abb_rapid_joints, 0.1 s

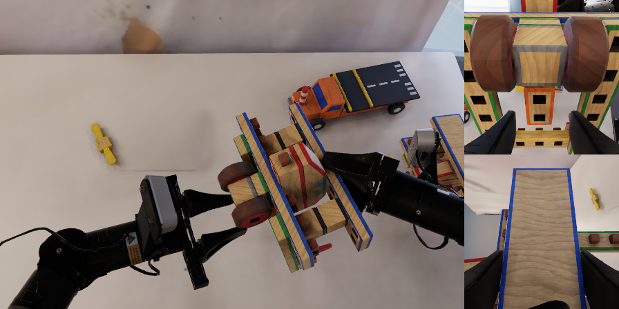R joints 5 64 -44 89 59 -19, 261 -97 334, 47 87 -16, 4 -20 -98, 63. L joints -14 61 -35 84 -57 -70, 206 47 302, 31 -94 -15, -95 -32 2, 45. Camera 10 47 845, 48 0 -88, -1 -100 0
T_ROB_R: MoveAbsJ [4.6,63.8,-43.9,89.3,59.2,-18.7], vmax, fine, tool0;
T_ROB_R: g_MoveTo 63.2;
T_ROB_L: MoveAbsJ [-14.4,61.1,-34.9,84.2,-57.4,-70.3], vmax, fine, tool0;
T_ROB_L: g_MoveTo 44.7;

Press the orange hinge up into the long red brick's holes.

T_ROB_R: g_MoveTo 22.6;
T_ROB_L: MoveAbsJ [-15.0,61.8,-35.3,82.7,-56.3,-69.6], vmax, fine, tool0;
T_ROB_L: g_MoveTo 45.5;
